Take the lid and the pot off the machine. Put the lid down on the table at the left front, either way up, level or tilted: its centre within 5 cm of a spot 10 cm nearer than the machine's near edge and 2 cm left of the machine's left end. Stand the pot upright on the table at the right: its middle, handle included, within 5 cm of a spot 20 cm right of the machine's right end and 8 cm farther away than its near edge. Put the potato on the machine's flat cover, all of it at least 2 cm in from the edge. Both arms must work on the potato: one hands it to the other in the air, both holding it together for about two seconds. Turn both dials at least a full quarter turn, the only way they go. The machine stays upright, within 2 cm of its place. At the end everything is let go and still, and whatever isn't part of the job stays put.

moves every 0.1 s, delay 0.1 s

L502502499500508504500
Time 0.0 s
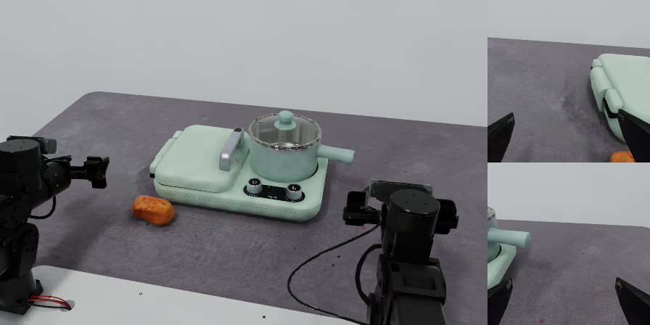C532 R565614408524511597597495477088 L420617441528520594596488474088

L504504499499517507500
L512507497498530512500
L517504495500540515500
L519503495503545517500
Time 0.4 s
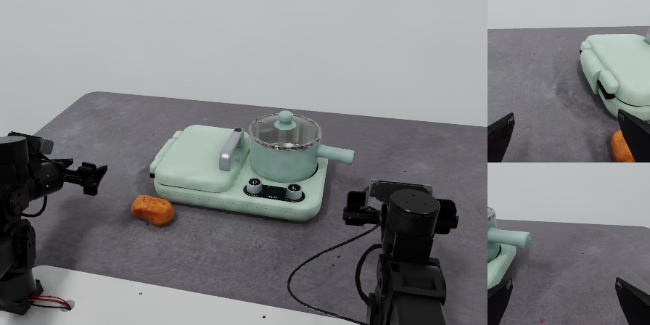C532 R565614408524511597597495477088 L419621441540527587592492460088

L518504495504546517500
L517509495504545518476
L516514493502544517476
L516517492501544517488
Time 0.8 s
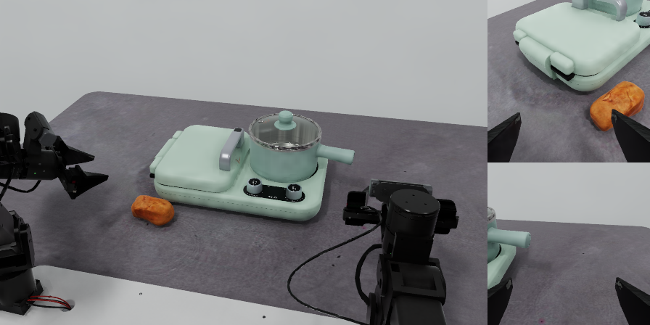C532 R565614408524511597597495477088 L425624441575543550551509415072

L516518491500544516500
L514519491499539515500
L512518491498534513500
L509513493498525510500
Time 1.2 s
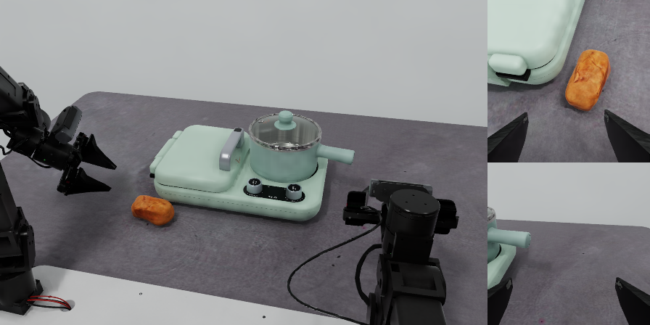C532 R565614408524511597597495477088 L430630441579560508499514401065

L506510493497518507500
L503505493497509503500
L502502494497504500500
L502500495497501499500
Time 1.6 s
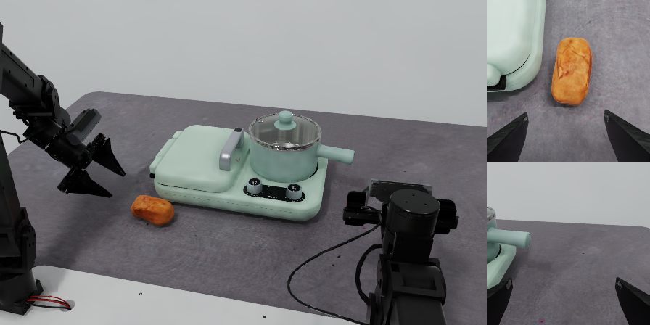C532 R565614408524511597597495477088 L432634441573567493478514403065

L502500495496501499500
L502499495496501499500
L502499495497500499500
L501500496
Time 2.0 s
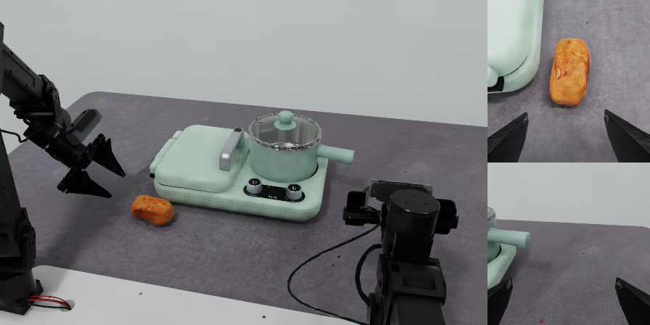C532 R565614408524511597597495477088 L432634440573567491477512403065

L501500498
hold
hold
hold
hold
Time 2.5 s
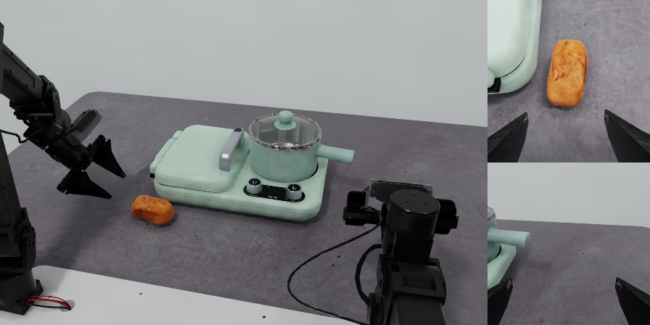C532 R565614408524511597597495477088 L432634440574567491477512403065

L508507499499502500500
L516515498498503500500
L521521498499503500500
L522522499500502500500
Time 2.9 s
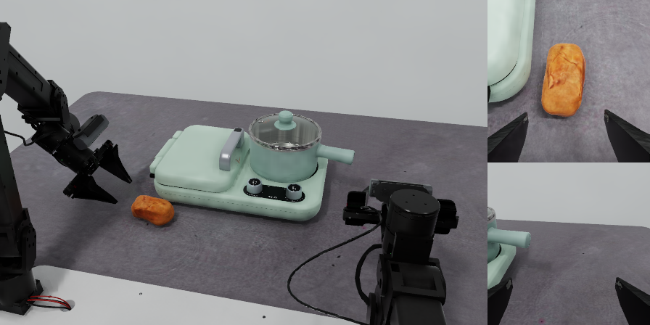C532 R565614408524511597597495477088 L436637438573566487474509404065

L521520500
L520517501
L516513502
L513511502
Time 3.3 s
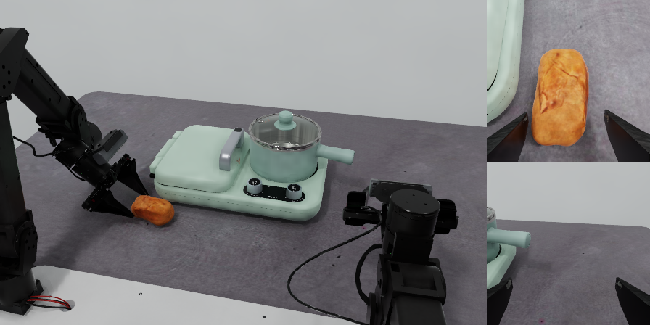C532 R565614408524511597597495477088 L444645436573567485472508404065

L507506502501499500460
L502503503501499500460
L500501502501499500460
L500501502501500500460
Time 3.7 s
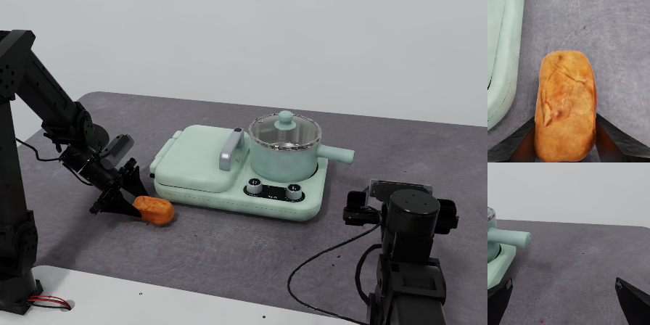C532 R565614408524511597597495477088 L446647436573567485473508404040

L500500502501500500462
L500500503501500500463
L500500502501500500463
hold
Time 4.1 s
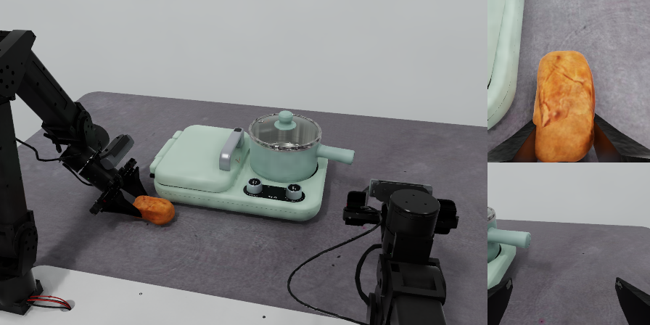C532 R565614408524511597597495477088 L447647437573567485473508404038

hold
hold
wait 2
R491498502497494499500 L500490499
R481496504495488498500 L500479497
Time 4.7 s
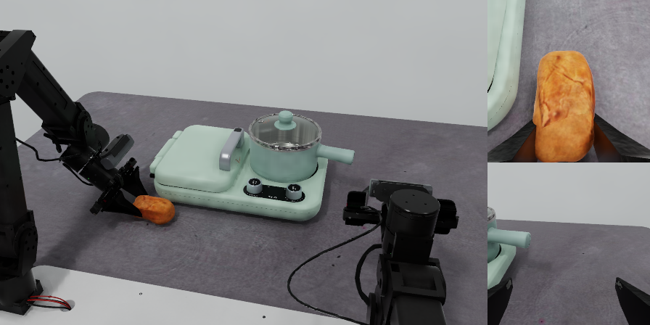C532 R565614408524511597597495477088 L447647437573567486473509404038

R464489508491479495500 L504465495
R453485511489472494500 L507457492
R442483513487466493500 L518455491498501500490
R436484514485463492500 L526457490497502500490
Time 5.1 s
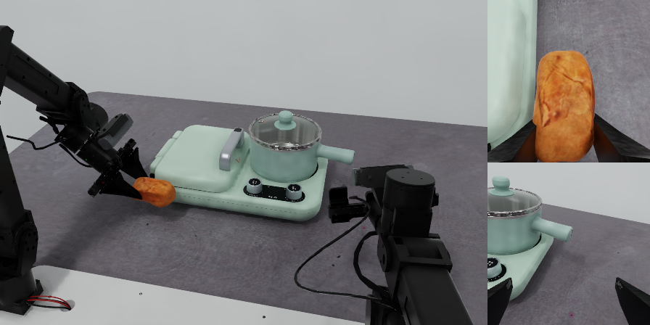C532 R551612412497525597599489506088 L449633436574567487472512405038

R432484515485462492488 L536463492497502501490
R431486515485462492488 L541468495497501501490
R431487515485463492493 L539475497498501501490
R431488515486464493500 L534480499
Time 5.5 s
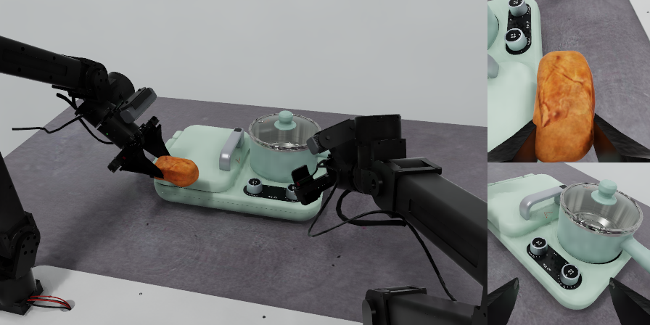C532 R525607418457547577582486555077 L463619433573566482468510406038

R434490514487466494500 L525487501499500501490
R437492513487469494500 L518490502
R448494510489474495500 L509495502
R457496507491479496500 L503497501
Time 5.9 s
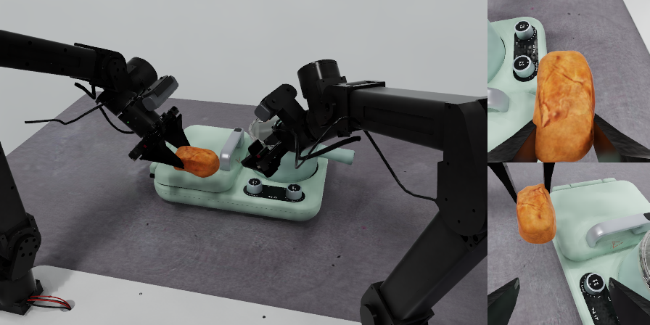C532 R501604425436563544552493585076 L472614433572566481467509406038

R469497504493485498500
R477497503495489499500
R488497501497494500500
R494498499499496500500
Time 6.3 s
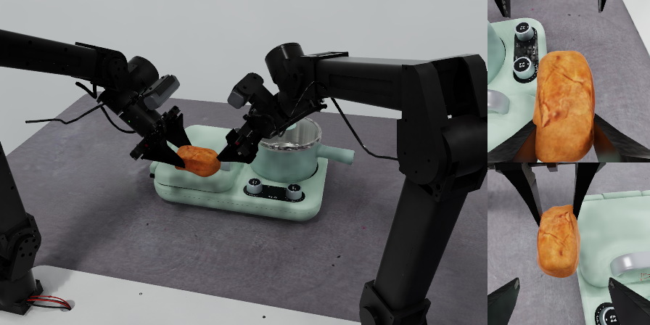C532 R490603428432568527536499593076 L472613433572567481467508406038

R497498499
R497497500
R497497500
R497497500
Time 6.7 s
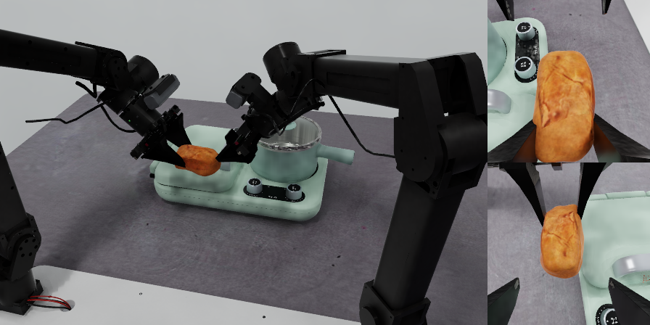C532 R490603428433569526535499594076 L472613433572567481467509406038

R497499500
R498499500
hold
hold
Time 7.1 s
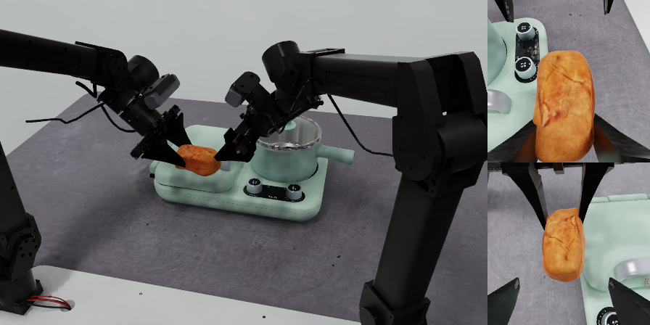C532 R489603428432569525534499594076 L472613433572567481467509406038

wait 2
R492509503
R483518506
R479523508
R480523510
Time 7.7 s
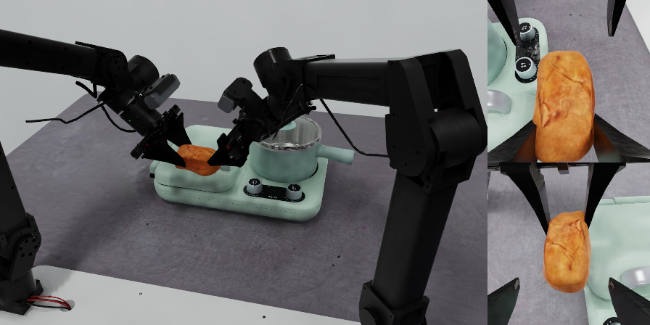C532 R485607428431569523532500595076 L472613433572567481467509406038

R484518510
R487514508
R493507506501503500460
R498503504500503500460
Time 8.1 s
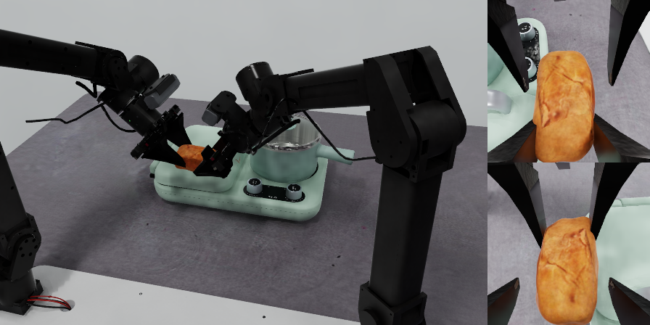C532 R479613431431568524532500595076 L472613433572567481467509406038

R501502503500502500460
R500501500499501501460
R500501500499501500460
R500501500499501500460
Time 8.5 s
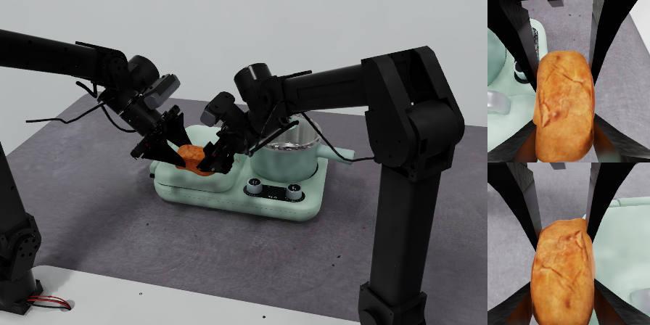C532 R478614431432568525533499594046 L472613433572567481467509406038

R500501500499501500460
hold
hold
hold
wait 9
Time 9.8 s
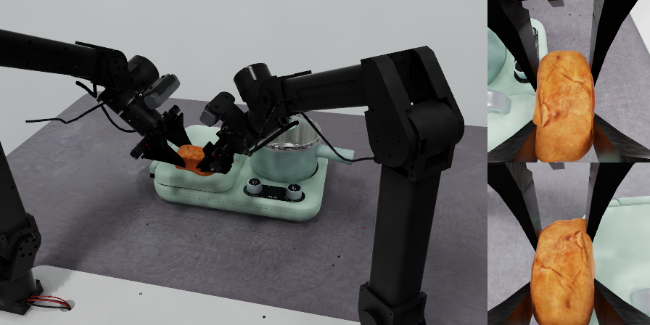C532 R478614431432568525534500594045 L472613433572567481467509406038

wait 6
L500500500500500500537
L500500500500500500537
L499500499500501500531
R500498501503498501490 L498501496499501501511
R500497501503498501490 L498501496
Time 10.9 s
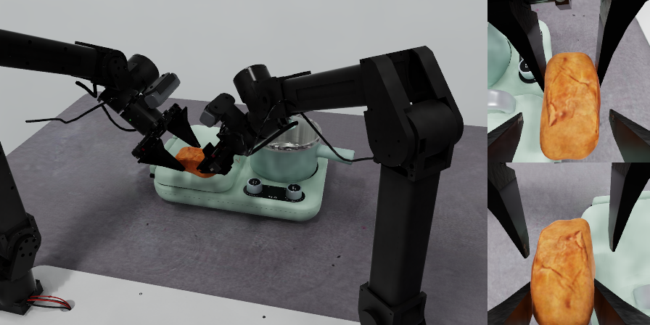C532 R478615431432569525536502593045 L473613434573566482468510406074

R499497502502498501490 L499501497
R499496501 L499501498
R499497501
hold
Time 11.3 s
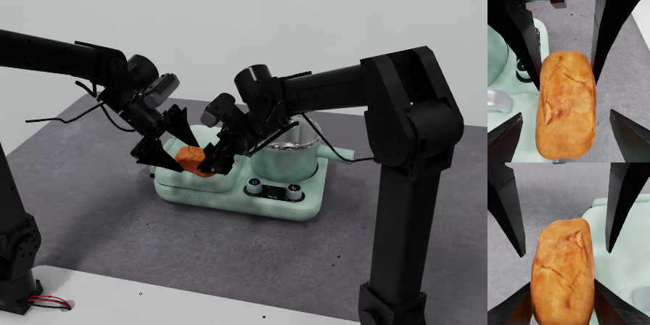C532 R478614431432569525534500594045 L472613434572567482468509406074

hold
L490491502
L480482505
R498499507500508500490 L464473507500496499500
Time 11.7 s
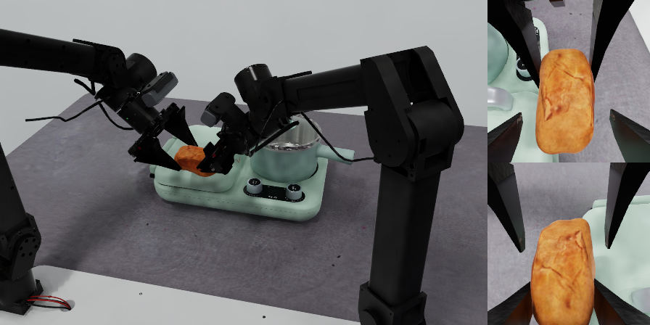C532 R478614431431568525534500594045 L470611434572567482468509406074

R496499515500515500490 L454470506499493499500
R494498527500528499490 L445475505499487499500
R493497535500537499490 L442481504498483499500
R492496541500543500490 L448487502498482499500
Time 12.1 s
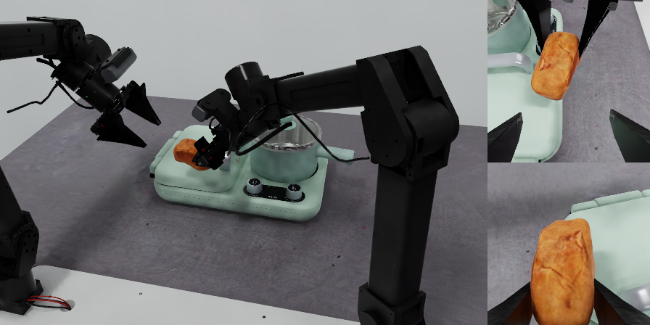C532 R477613436437569536549500587045 L454602438574567491479511403074

R493496543500546501490 L455490501498483499500
R494497543500547501490 L468493500499488499500
R496498542499548500490 L478495500499492499500
R500505538499545500490 L491497499499496499500
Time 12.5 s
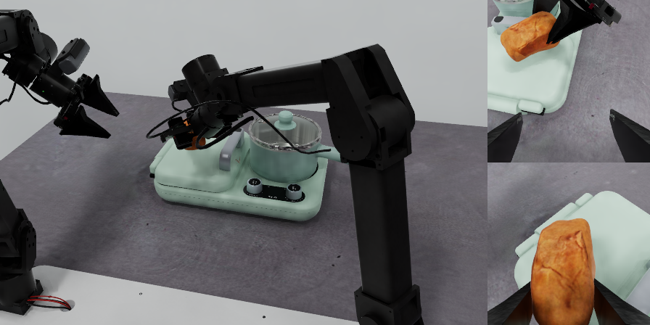C532 R470610454467568566589500545045 L434598440573567508502510400074

R504513533499542499490 L498498499
R507522525499534499490 L501498499
R508526518499527498490
R508526513500519498490
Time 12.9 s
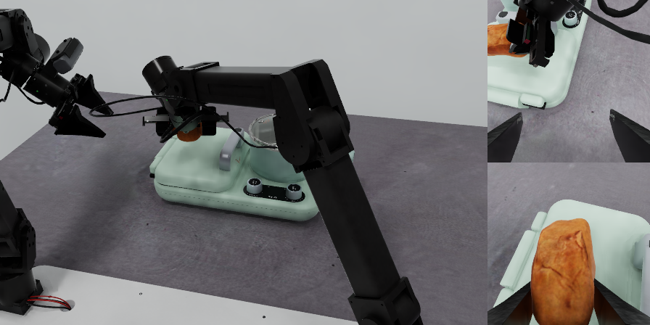C532 R469615466499569573600501501045 L433597440573567510504509401074

R508525509500515498490
R507520506501510498490
R508515504501507498490
R507508503501505498519
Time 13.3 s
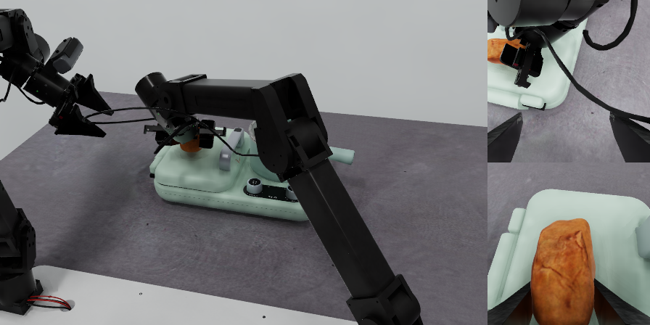C532 R470623469509569571599501487045 L433597440574567510505509401074

R506505502501504498519
R505504501501503498516
R505503500501502497500
R505503500501502497500
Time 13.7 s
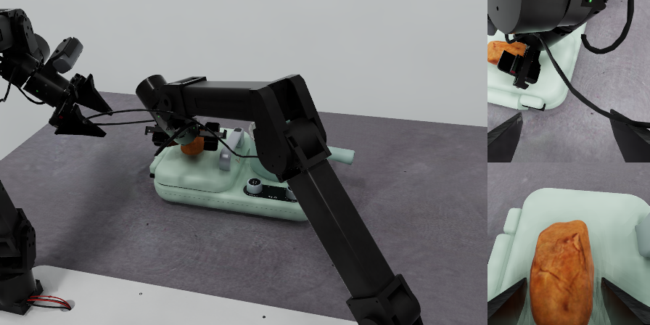C532 R470624470510569571599501485063 L433597440574567510505509401074

R505503500501502497500
R503503500
R502503500
R501502499
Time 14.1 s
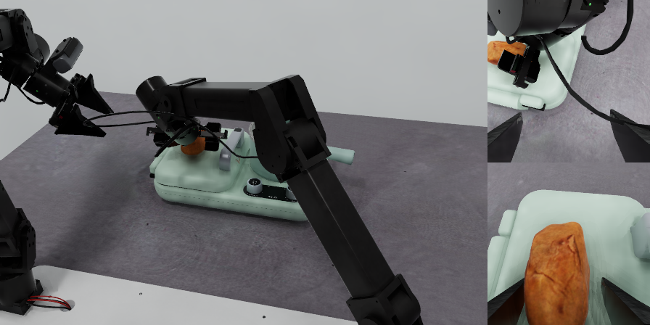C532 R471625470513568572599500483063 L433597440574567510505509401074

hold
hold
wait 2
R498490492500500500506
R496482483500500500506
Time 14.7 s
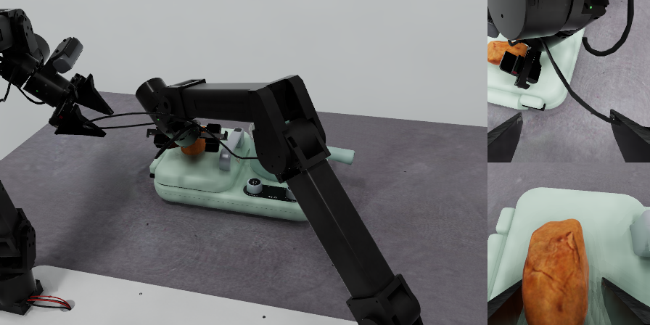C532 R471625470513568572599499483065 L433597440574567510505509401074

R499469470499499500500
R505462463499498500500
R526467463497495500500
R544475466495492500500
